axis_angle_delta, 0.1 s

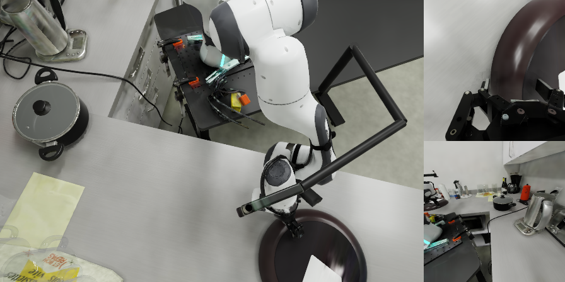R 709 -46 38, 41 11 -90, 88 22 43, 87. Camera 639 -290 1005, -30 13 -95, 38 92 0

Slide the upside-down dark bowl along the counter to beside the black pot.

position: 0.0 0.0 0.0; rotation: -0.61 0.18 -0.77 0.1; gripper: 8.8
